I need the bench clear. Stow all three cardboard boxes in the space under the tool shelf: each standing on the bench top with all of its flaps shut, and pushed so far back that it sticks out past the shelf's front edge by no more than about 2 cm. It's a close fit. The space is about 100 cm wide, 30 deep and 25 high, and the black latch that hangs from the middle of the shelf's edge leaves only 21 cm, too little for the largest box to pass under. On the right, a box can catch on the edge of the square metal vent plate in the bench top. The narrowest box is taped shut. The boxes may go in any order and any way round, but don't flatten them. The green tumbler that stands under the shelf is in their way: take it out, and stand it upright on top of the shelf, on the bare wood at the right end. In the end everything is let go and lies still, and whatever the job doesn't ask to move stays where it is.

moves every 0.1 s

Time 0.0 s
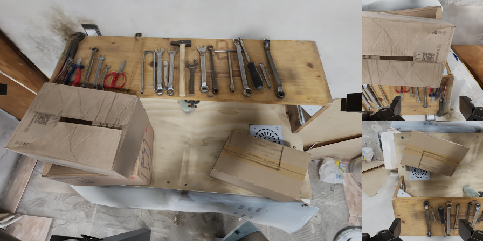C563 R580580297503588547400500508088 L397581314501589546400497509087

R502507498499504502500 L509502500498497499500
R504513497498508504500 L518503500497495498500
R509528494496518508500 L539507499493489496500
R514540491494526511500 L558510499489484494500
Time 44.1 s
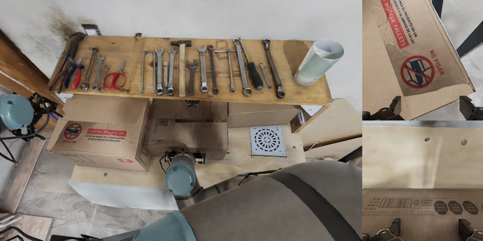C563 R497694312503587548400500507088 L379659326522598497458507410087

R501500511 L460524538489458490500
R501500506 L469539530491467492500
R500500503 L481551519494478495500
L490558511496487497500
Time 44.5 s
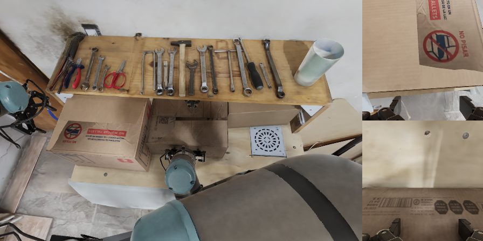C563 R498694314503587550400500507088 L371664334529596497485502401087

L503548505498493499500
L513537500499497499500
L520524498
L523514498
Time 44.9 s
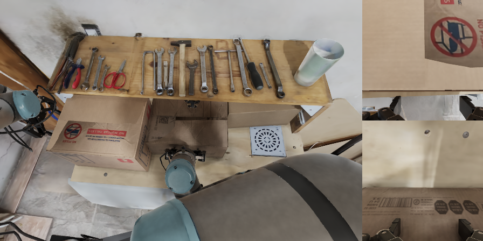C563 R498694314503587550400500507088 L373676335530595497491500400087

L523508498
L522504498
L516502498
L511501499
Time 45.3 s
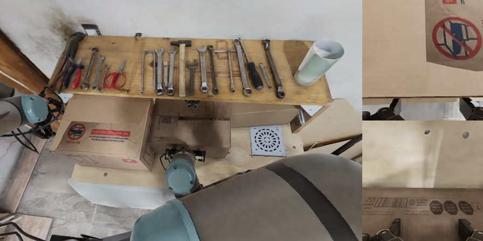C563 R498694314503587550400500507088 L378677335531595497491500400087

L500498499
L490495500
L484481498
L480467497
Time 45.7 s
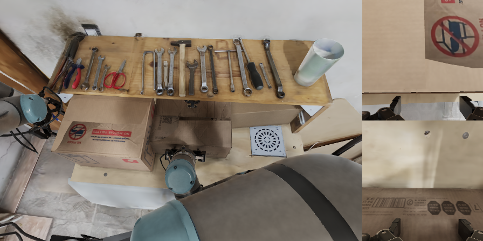C563 R498694314503587550400500507088 L376676334531595497491500400087

L484452489501505501500
L488441482503510503500
L505451472506522505500
L521463465509531507500
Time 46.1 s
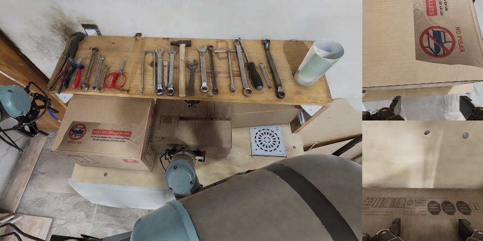C563 R498694314503587550400500507088 L374664331529596497483502402087

L538479456511542510500
L549491450513550511500
L557497446515555512500
L560501445516558513500
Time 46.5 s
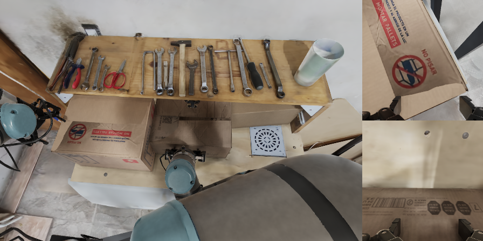C563 R498694314503587550400500507088 L385660319519598498446509416087

L562502444516559513500
L563503444516560514500
L563503443516560514500
L563504444516560514500
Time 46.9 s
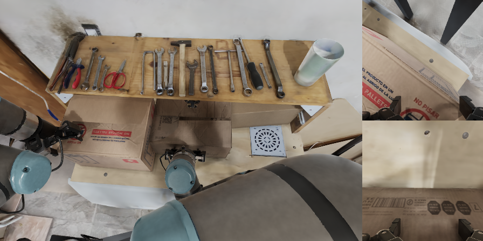C563 R498694314503587550400500507088 L401660306508600504412509453087

L559507447515556513500
L555510451514553512500
L543527463511541509500
L531544475508531506500
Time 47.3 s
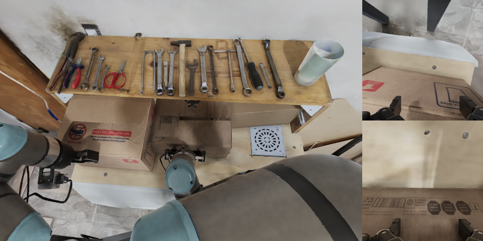C563 R498694314503587550400500507088 L414662295502599514400503496087

L519549487505519504500
L511549494503511502500
L505536497502506501500
L502523499
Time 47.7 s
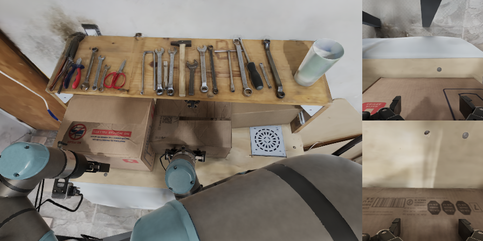C563 R498694314503587550400500507088 L418673292502599517400500508087

L500513499
L500506499
L500503499
L500502499
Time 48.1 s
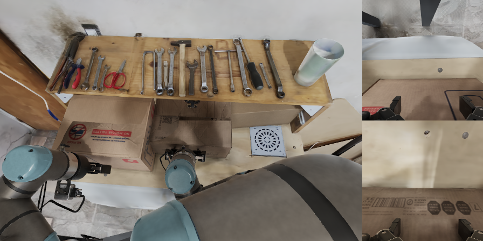C563 R498694314503587550400500507088 L418675292502598518400500509087

hold
hold
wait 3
R501500509 L500500508
R502500517501500499500 L501500515
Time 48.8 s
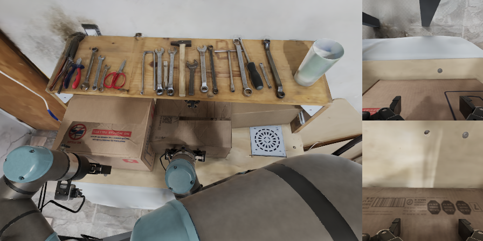C563 R498694314503587550400500507088 L418676292502598518400500509087

R504500533505500499500 L502499524
R505500546509500499500 L503499531
R506500557513500499500 L504499541504500499500
R506500563516500499500 L505499550509500499500
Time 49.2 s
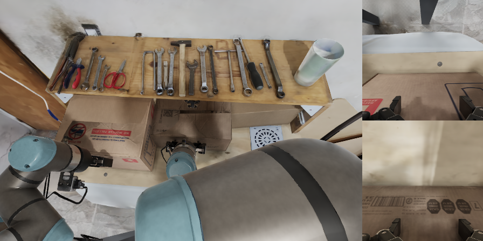C563 R498694322504584554400500507088 L418676298502598518400500509087

R507500566517500499500 L506500558513500499500
R507500567518500498500 L506500564517500498500
R507500567517500498500 L507500567519500498500
R507500566516500498500 L507500568520500498500
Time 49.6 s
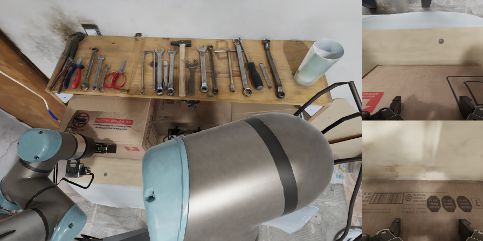C563 R500694340505575566400500507088 L420676313503595530400500509087

R506500558512500499500 L506500569520500498500
R506499550508500499500 L506500569520500498500
R504499534505500500500 L506500569521500498500
R503499522 L506500569521500498500
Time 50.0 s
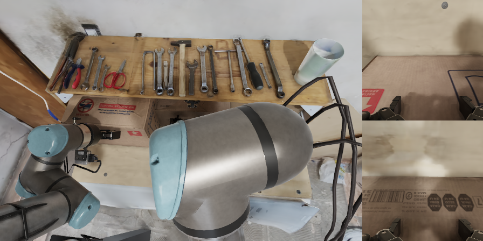C563 R501694352505569572400500507088 L421676330504589546400500509087

R501496505 L506500569521500498500
R500493493 L506500569521500498500
R498484474 L505500568519500498500
R496476459 L505500566518500498500
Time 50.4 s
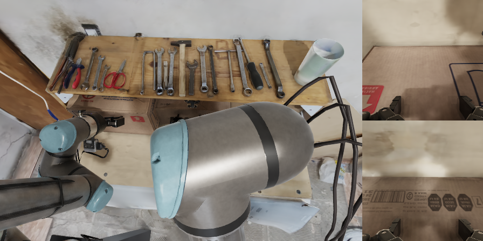C563 R501693352505569573400500507088 L423676344506581559400500509087

R495468448 L504500558514500499500
R494465440 L504500550510500499500
R495468446 L503499535506500500500
R496473453 L502499523
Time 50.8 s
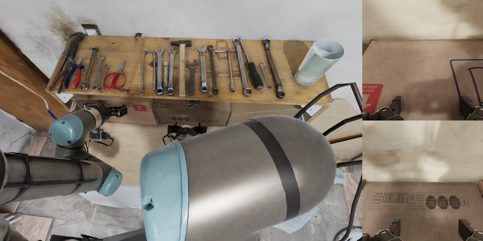C563 R500685338505569573400500507088 L424677358506574567400500509087

R497481468 L500496506
R498488480 L499492494
R499492489 L497484475
R499496494 L496475460
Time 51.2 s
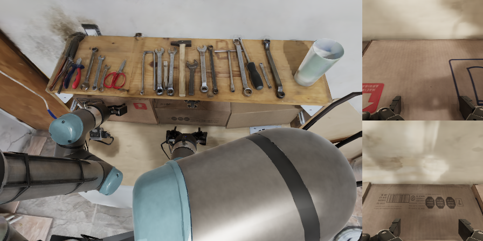C563 R499682332505568573400500507088 L424675358506573568400500509087

R500497497 L495470448
R500498499 L494466441
L495470446
L495474454
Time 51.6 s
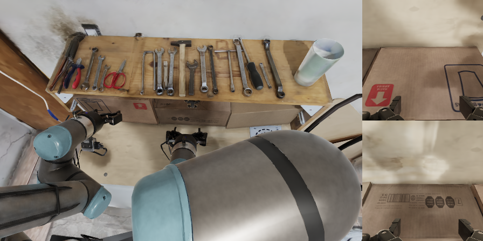C563 R499681332505568573400500507088 L423667345506573568400500509087

L497483468
L498489480
L499494489
L499497495
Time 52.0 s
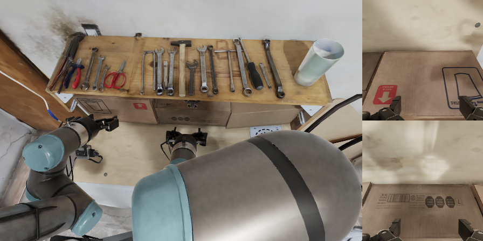C563 R499681332505568573400500507088 L422664339506573568400500509087

L499498498
hold
hold
hold
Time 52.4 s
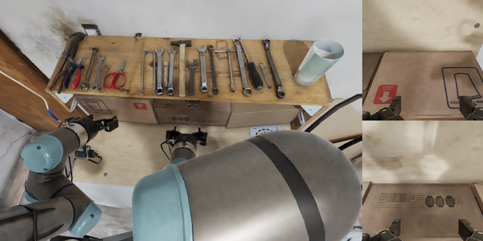C563 R499681332505568573400500507088 L422664338506573568400500509087

hold
hold
hold
hold
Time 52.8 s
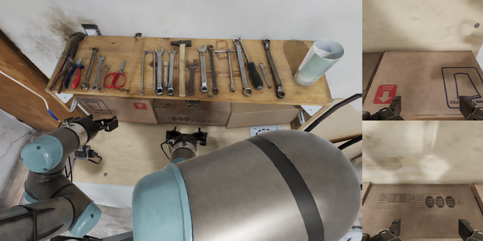C563 R499681332505568573400500507088 L422664338506573568400500509087

hold
hold
hold
hold
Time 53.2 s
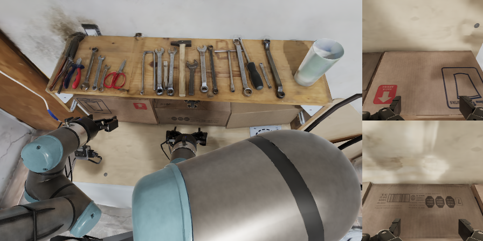C563 R499681332505568573400500507088 L422664338506573568400500509087

hold
hold
hold
hold
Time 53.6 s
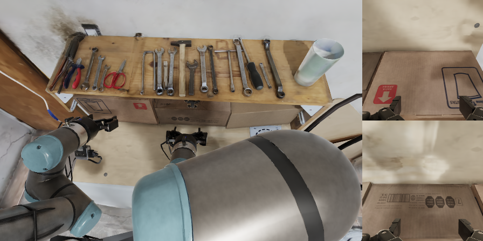C563 R499681332505568573400500507088 L422664338506573568400500509087

done
